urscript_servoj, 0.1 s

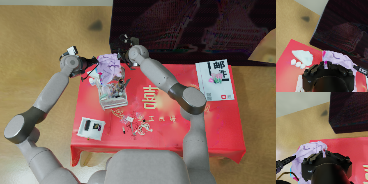R joints 18 86 -57 43 131 -37 30, 745 126 357, 43 43 -79, 13 -90 -42, 9. L joints -5 -45 36 -72 -130 34 -41, 719 255 357, 57 -23 -79, 24 -88 42, 9. Camera 63 -20 1426, 39 2 -92, 3 -100 -1
servoj([0.3182, 1.4994, -1.0017, 0.7477, 2.2827, -0.6378, 0.5273]) # right
rq_move(229) # right
servoj([-0.0817, -0.7769, 0.6368, -1.2482, -2.2630, 0.5937, -0.7240]) # left
rq_move(228) # left

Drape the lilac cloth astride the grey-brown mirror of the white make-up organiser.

servoj([0.3229, 1.5003, -1.0040, 0.7441, 2.2837, -0.6340, 0.5266]) # right
rq_move(255) # right
servoj([-0.0821, -0.7769, 0.6377, -1.2477, -2.2628, 0.5937, -0.7234]) # left
rq_move(255) # left
